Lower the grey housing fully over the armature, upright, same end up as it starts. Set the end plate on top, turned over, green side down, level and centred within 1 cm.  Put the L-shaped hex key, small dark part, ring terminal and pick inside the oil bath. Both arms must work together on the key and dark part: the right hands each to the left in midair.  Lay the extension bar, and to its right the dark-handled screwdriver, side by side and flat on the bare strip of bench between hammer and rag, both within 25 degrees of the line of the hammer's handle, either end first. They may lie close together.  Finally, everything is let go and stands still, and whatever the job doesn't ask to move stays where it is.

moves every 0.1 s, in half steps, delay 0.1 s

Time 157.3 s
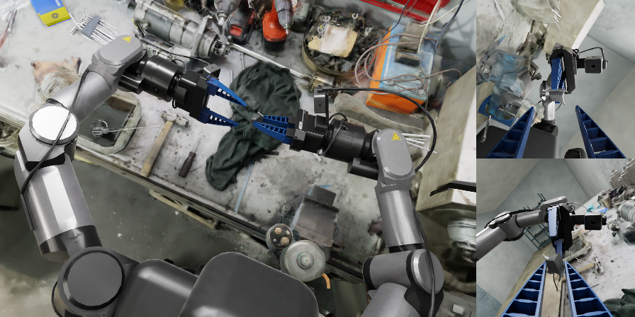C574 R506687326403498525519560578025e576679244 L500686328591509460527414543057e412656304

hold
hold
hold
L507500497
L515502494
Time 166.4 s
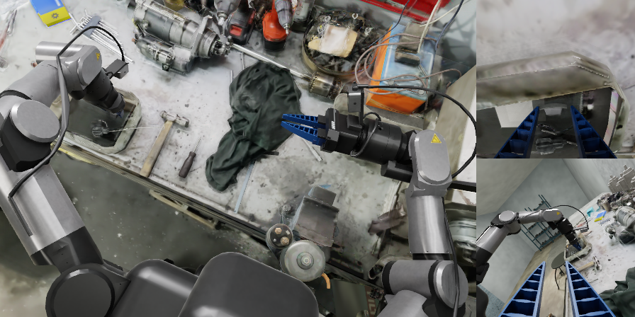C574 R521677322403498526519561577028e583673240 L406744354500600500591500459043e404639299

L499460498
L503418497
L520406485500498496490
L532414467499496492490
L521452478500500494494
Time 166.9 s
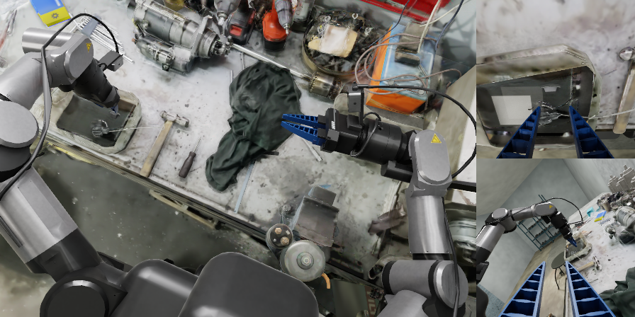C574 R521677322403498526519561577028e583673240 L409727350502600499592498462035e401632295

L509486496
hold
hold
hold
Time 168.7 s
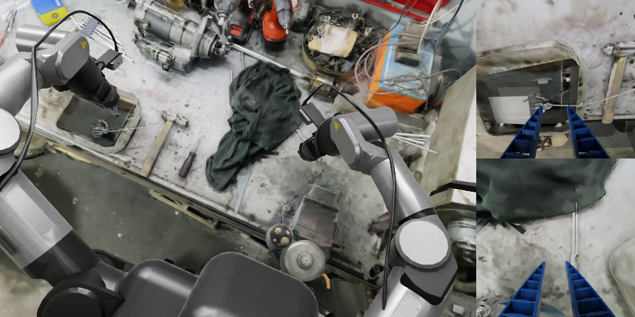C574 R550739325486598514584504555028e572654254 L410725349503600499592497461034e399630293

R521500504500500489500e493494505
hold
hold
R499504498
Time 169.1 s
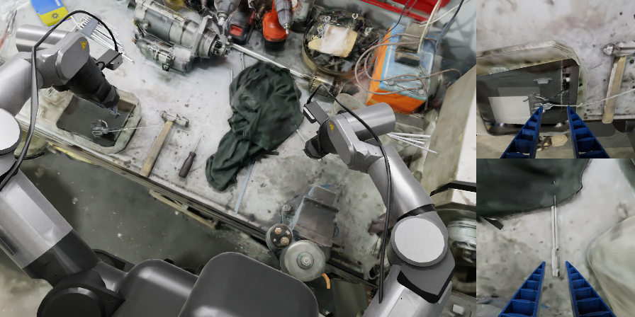C574 R553739325490598515584500554028e570652254 L410725349503600499592497461034e399630293

R499504498
R499502498
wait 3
R498512501
R497524503
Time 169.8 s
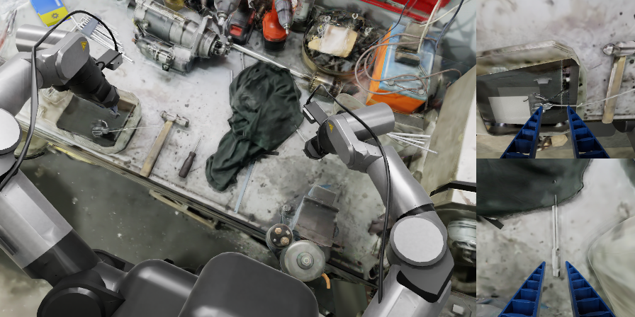C574 R552740326490598515584500555028e570653255 L410725349503600499592497461034e399630293

R497532503
R498532505
R498530505500502500500
R497524503
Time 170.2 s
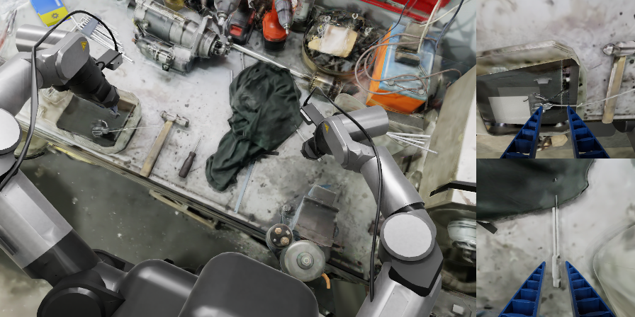C574 R552746327490598515584500554028e568656256 L410725349503600499592497461034e399630293

R500512500500502500472
R502504499500500500472
R502502499500500500487
R502502499500502500487
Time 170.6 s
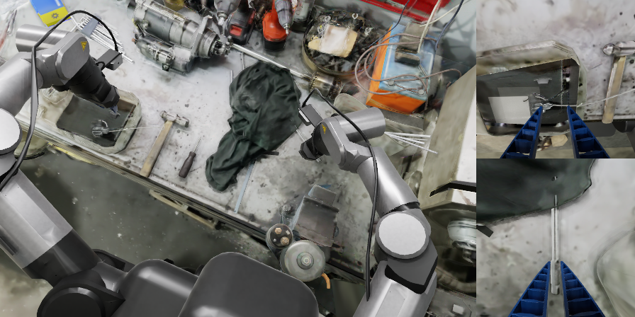C574 R551747327490598515584500554014e567657256 L410725349503600499592497461034e399630293

R502502499500502500487
R509500490
R515500479
R520498475
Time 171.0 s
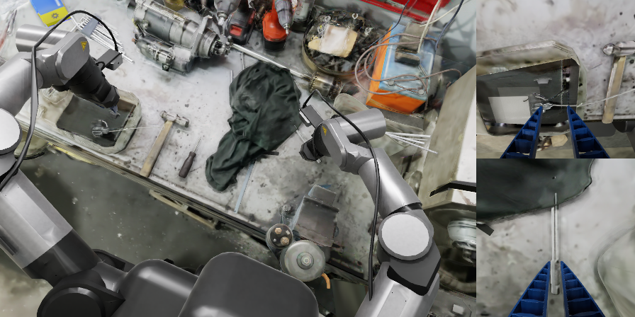C574 R552747325490598515584500554014e569656255 L410725349503600499592497461034e399630293

R518496475
R518496475
R519496477
R516496481
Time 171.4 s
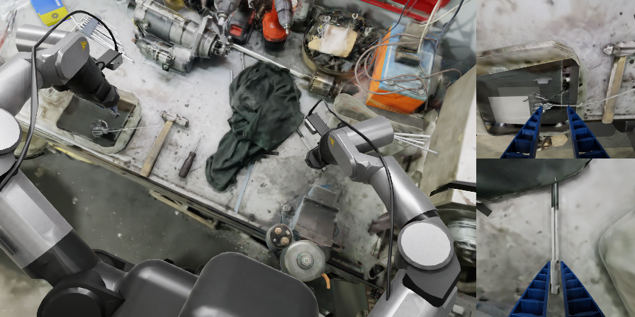C574 R556747319490598514584500554014e575653251 L410725349503600499592497461034e399630293

R510458487
R508418493499502503490
R502394506502506510490
R499394509500508515490
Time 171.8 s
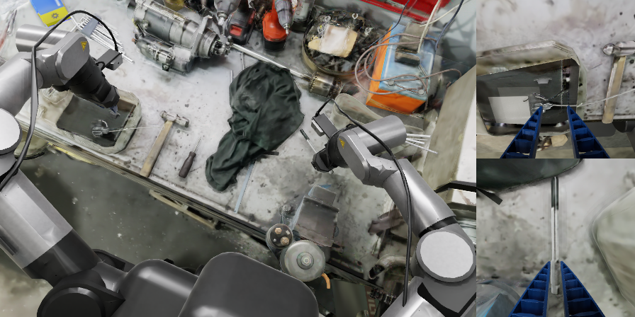C574 R557734317487598513585504552014e579648248 L410725349503600499592497461034e399630293

R500436506499504509490
R502474510
R501496502
R501496502
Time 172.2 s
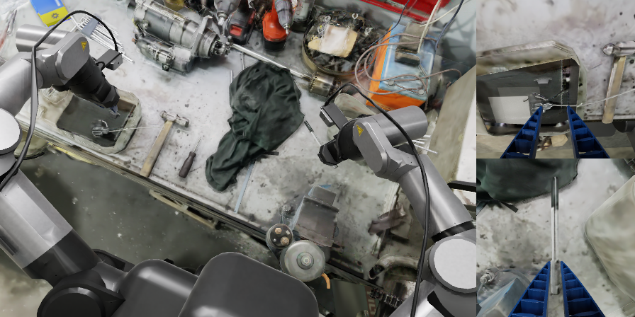C574 R557727317484598513586508551014e580644247 L410725349503600499592497461034e399630293

R499496503
R499496503
R499496503
R501496502
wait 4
R460506501502506514490e502510499
R357510500499520550490e504540500
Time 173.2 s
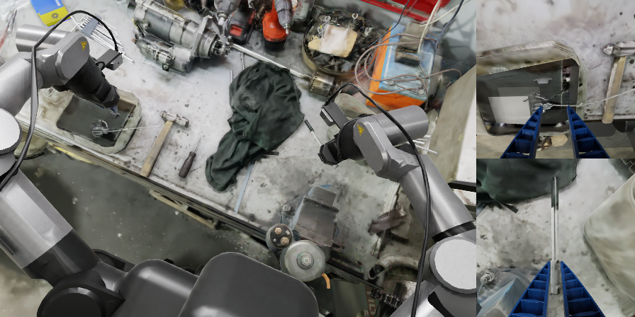C574 R554726318480597514587511549014e580647247 L410725349503600499592497461034e399630293

R257494492489534589490e503574501
R217446489475546614490e499598498
R251394494464550618490e498602490
R328378503462544602490e498588484
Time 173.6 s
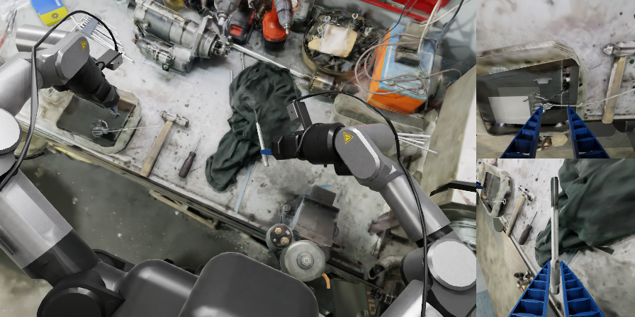C574 R502713318423560519563577514014e581659246 L410725349503600499592497461034e399630293

R412412506473528565490e498558486
R470466501489510526490e499526492
R493496499498502505490
R497502497
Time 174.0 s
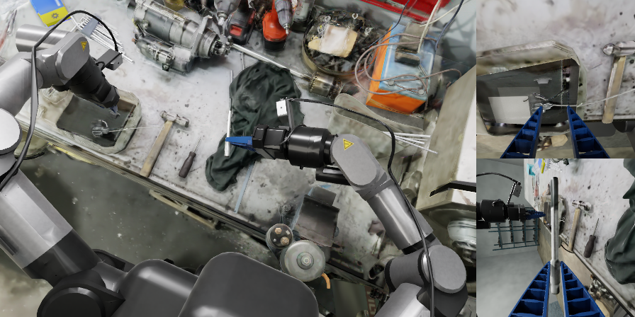C574 R491702319411539524539592497014e581668244 L410725349503600499592497461034e399630293

R497504497
R499506498
R501506497
R499504498
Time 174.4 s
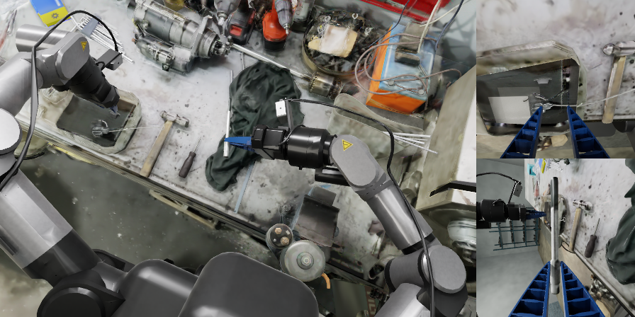C574 R490702319411539524539592497014e581668244 L410725349503600499592497461034e399630293

hold
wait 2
L522498500500498496500e502498499
L578492496502494480500e501492497
L651482488502488462500e501486493
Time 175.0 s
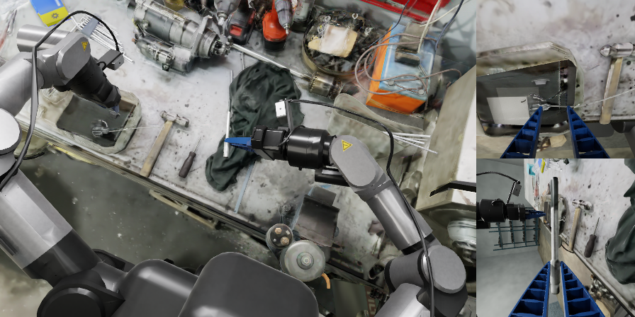C574 R490702318411539524539592497014e581669244 L417725349510599501592491463034e399628292

L700462472499484451500e501480491
L728440454494482444500e499476487
L724420434487480443500e498476486
L702410419481480447500e497478486
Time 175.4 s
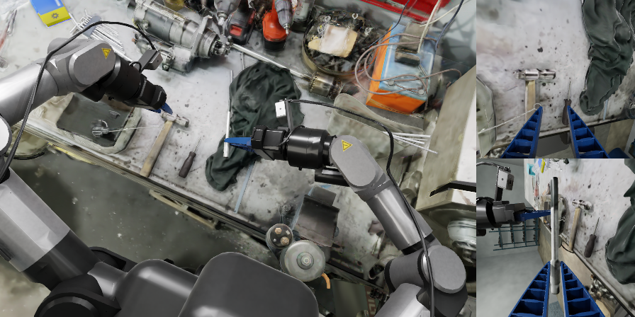C574 R490702318411539524539592497014e581669244 L462714340548588501586454478034e399625290

L664414415478482457500e497480486
L619430427480488467500e497484488
L565456454488492481500e499490492
L521484483495496493500e498496496
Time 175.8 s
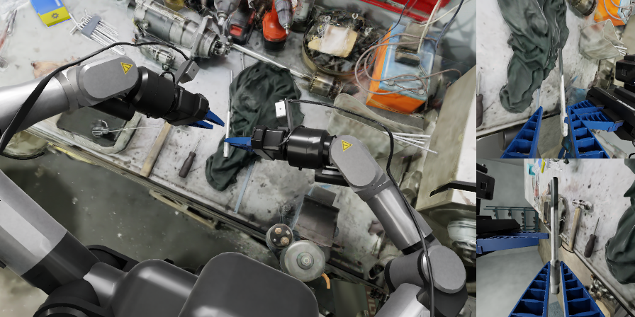C574 R490702318411539524539592497014e581669244 L488699326568574496573432494034e399621288

L505496496
hold
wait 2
L503504501
L506508500
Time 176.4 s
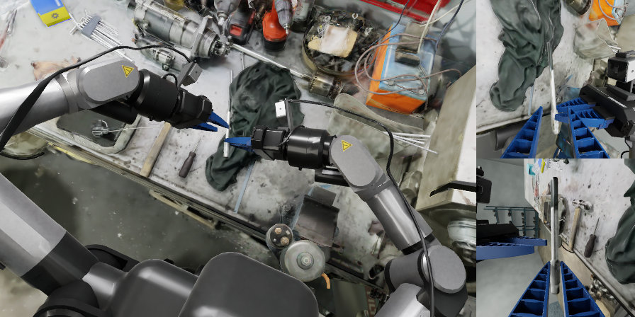C574 R490702318411539524539592497014e581669244 L489699325568573496573432495034e399621288

L506508500
L507506497
L507506497
L507508497
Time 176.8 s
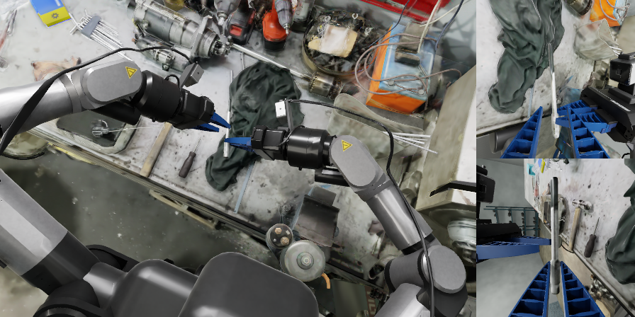C574 R490702318411539524539592497014e581669244 L490701325568573496573432495034e400621289

L508508499
L507506497
L506506500
L507506497
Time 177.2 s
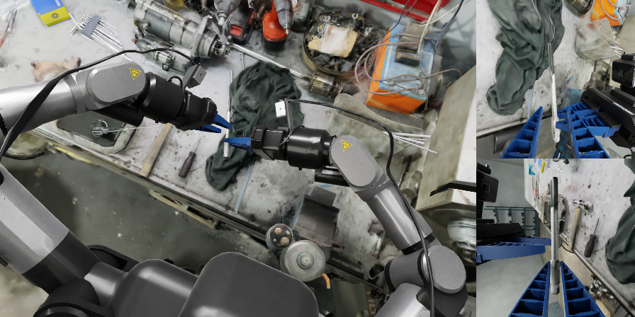C574 R490702318411539524539592497014e581669244 L491702325568573496573432495034e401621289

L508506499
L507506497
L506506498
L504504498
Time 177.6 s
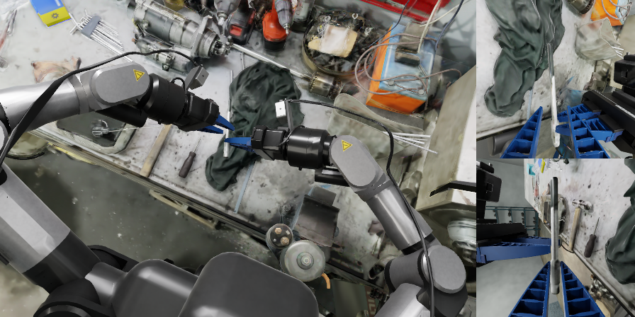C574 R490702318411539524539592497014e581669244 L492703325568573496573432495034e401622290

L504502498500500500466
L502500499500500500466
L501500497498500501481
L504498498498500501490
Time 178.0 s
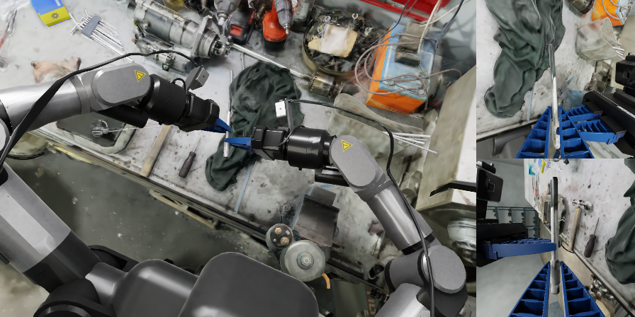C574 R490702318411539524539592497014e581669244 L492704325568573496573432495010e402622290

L504498498500502500490
L502498499500502500490
hold
hold
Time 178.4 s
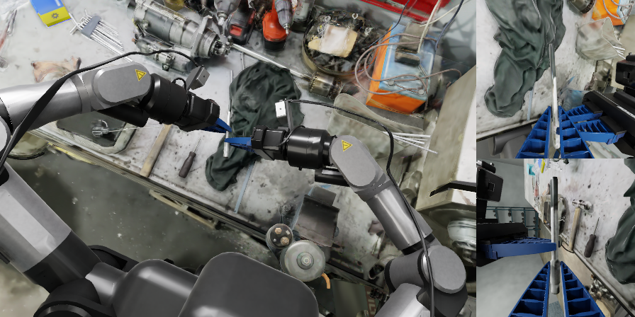C574 R490702318411539524539592497014e581669244 L492704325568573495573432495010e402622291

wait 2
R500500500500500500520
R500500500500500500520
R500500500500500500515
L498502501
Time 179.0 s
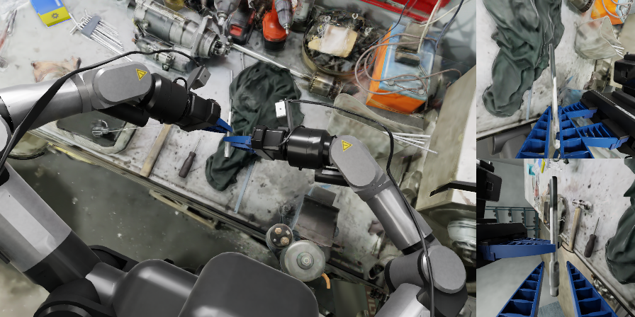C574 R490702318411539524539592497032e581668244 L493703325568573495573432495010e402621291

hold
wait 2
R532476493
R563454485
R573446489
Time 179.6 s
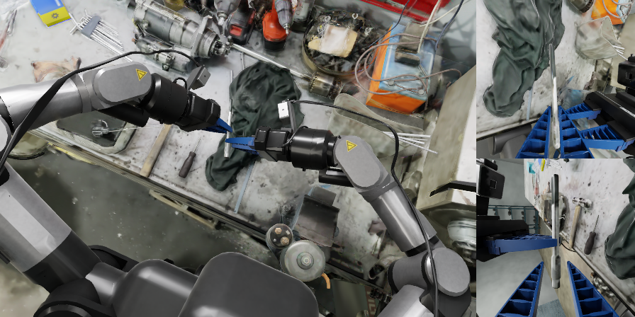C574 R496698316411539523539592497033e583667242 L493703325568573495573432495010e402621291

R560454488
R532474493
R511490500
hold
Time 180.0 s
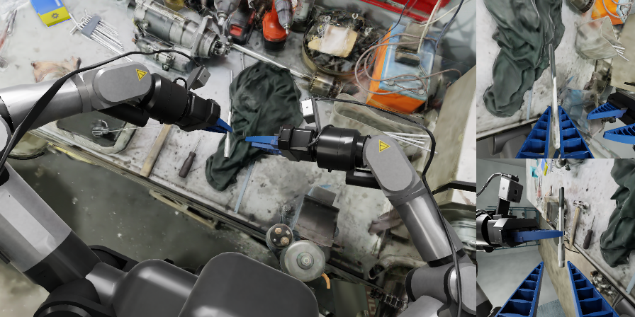C574 R503693315411539524539592497033e588663238 L493703325568573495573432495010e403621291

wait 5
L494518496500502506490e505500502
L477560486502508521490e524494512
L448606474504516542490e551486520
L417630471508522557490e573482524
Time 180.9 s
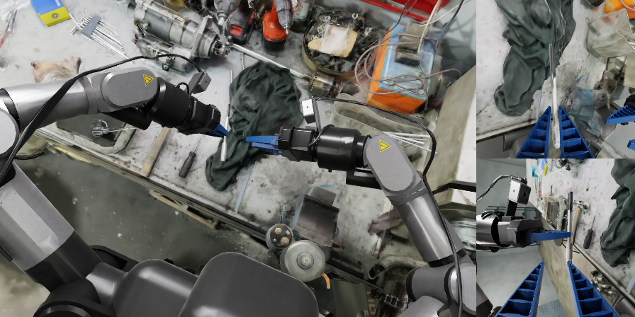C574 R504693315411539524539592497033e588663238 L487716322555584493583445489010e409620293

L393626481512528562490e585480523
L377608494514530561490e589482517
L377578507516528556490e582484510
L397546512515524546490e566488503
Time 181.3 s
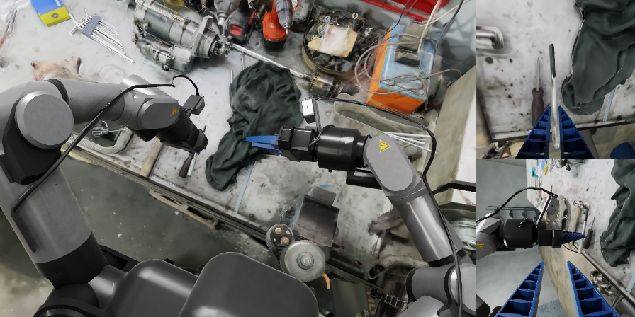C574 R504693315411539524539592497033e588663238 L463738321512599497593487467010e424617297

L435520511509516527490e541492500
L474506506504506509490e517496499
L494502502
hold
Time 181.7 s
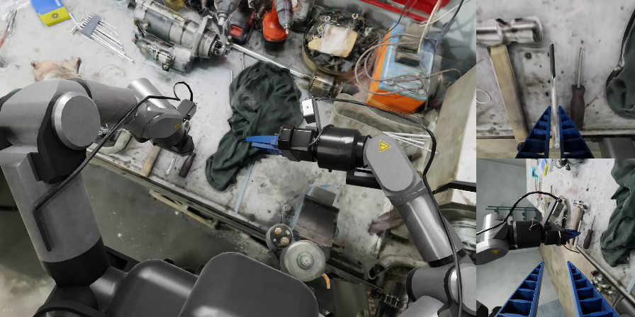C574 R504693315411539524539592497033e588663238 L455741322500600500592500460010e431616297

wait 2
L500512500
L500524500
L499530498
L499530498
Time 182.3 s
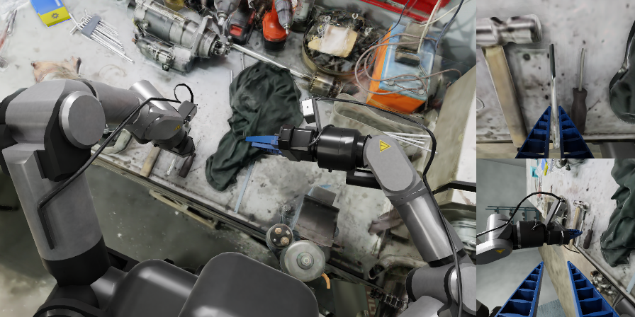C574 R504693315411539524539592497033e588663238 L455745322500600500592500460010e432618298

L499526498
L500514500498500501514
L500504500500500500512
L502500499500500500508
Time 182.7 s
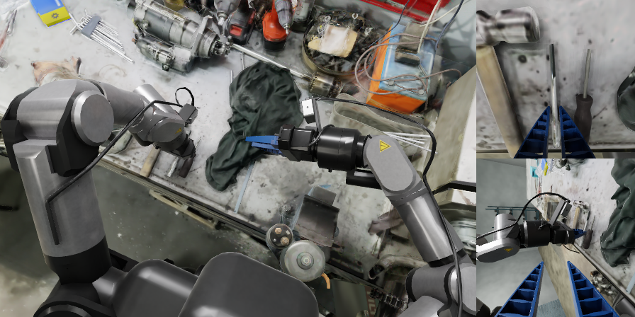C574 R504693315411539524539592497033e588663238 L455748323500600500592500460020e434620300

hold
hold
hold
L500466500
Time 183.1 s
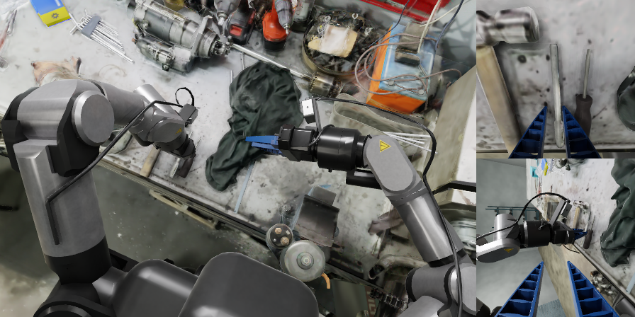C574 R504693315411539524539592497033e588663238 L455748322500600500592500460021e433618298

L500430500
L502404504502500499539
L503396501502500499539e448450457
L503436503501500497524e463474474
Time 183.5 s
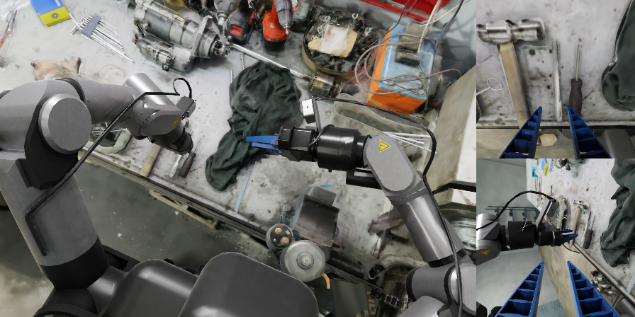C574 R504693315411539524539592497033e588663238 L454730322499600500592501461054e428612294

L506482504501500497506
hold
hold
hold
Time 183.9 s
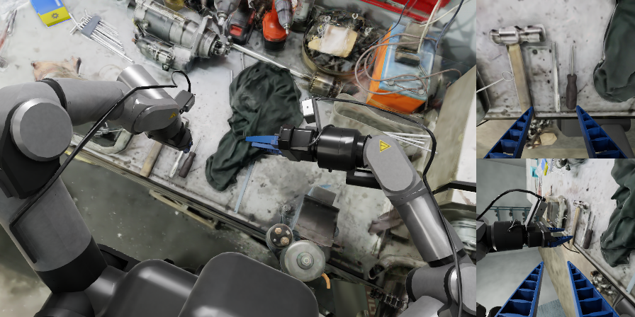C574 R504693315411539524539592497033e588663238 L455728322500600500592500460059e425609292

hold
hold
hold
hold
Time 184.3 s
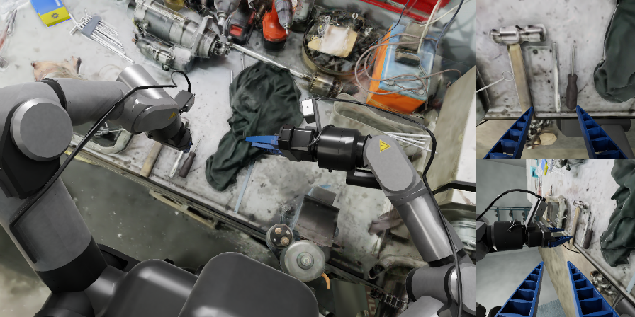C574 R504693315411539524539592497033e588663238 L455728322500600500592500460059e425609292

hold
hold
hold
hold
